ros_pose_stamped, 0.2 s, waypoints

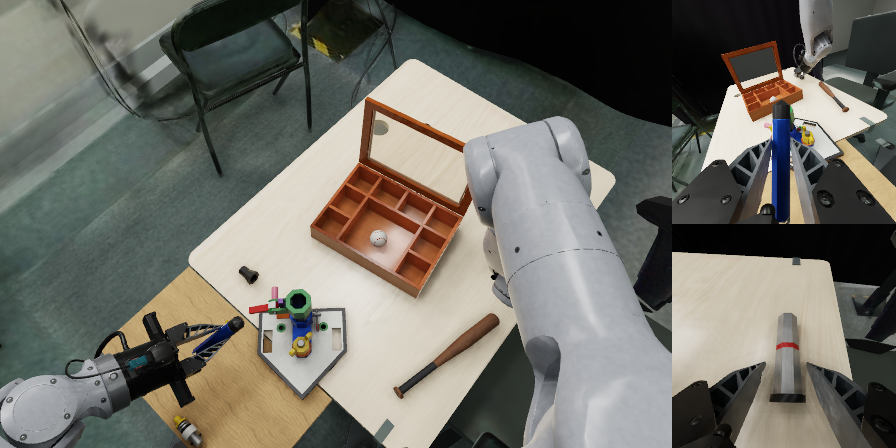R 271 -574 17, 32 -61 -72, -89 -46 0, 46. L 348 48 171, 11 -89 -44, -98 -3 -19, 20. Camera 91 -19 902, 41 -23 -88, -48 -88 0
right_pose: {position: {x: 0.2714, y: -0.5743, z: 0.0172}, orientation: {x: 0.793, y: -0.483, z: 0.318, w: 0.192}}
right_gripper: {position: 0.0462}
left_pose: {position: {x: 0.3475, y: 0.0482, z: 0.1715}, orientation: {x: 0.575, y: -0.624, z: 0.431, w: 0.307}}
left_gripper: {position: 0.0199}

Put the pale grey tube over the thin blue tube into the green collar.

right_pose: {position: {x: 0.2705, y: -0.5762, z: 0.0151}, orientation: {x: 0.793, y: -0.483, z: 0.317, w: 0.193}}
right_gripper: {position: 0.0456}
left_pose: {position: {x: 0.3476, y: 0.0481, z: 0.1716}, orientation: {x: 0.575, y: -0.624, z: 0.431, w: 0.306}}
left_gripper: {position: 0.0000}
